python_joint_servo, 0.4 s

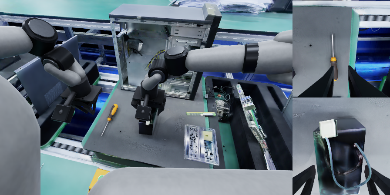R joints -71 24 -78 -99 -21 -10 -75, 423 52 78, 0 0 -100, 20 98 0, 71. L joints -65 75 -63 -112 -49 -69 -47, 376 252 130, 0 -1 -100, 20 98 -1, 20. Torso joints 659. Base. Camera 61 55 507, 71 1 -70, 2 -100 0
right.servo_j([-1.248, 0.414, -1.370, -1.720, -0.372, -0.181, -1.304])
right.gripper.move(0.071)
left.servo_j([-1.137, 1.314, -1.091, -1.957, -0.852, -1.211, -0.816])
left.gripper.move(0.020)
torso.move(0.659)
base.move(0.000, 0.000, 0.000)

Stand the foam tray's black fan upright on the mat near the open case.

right.servo_j([-1.277, 0.435, -1.355, -1.756, -0.337, -0.181, -1.320])
right.gripper.move(0.072)
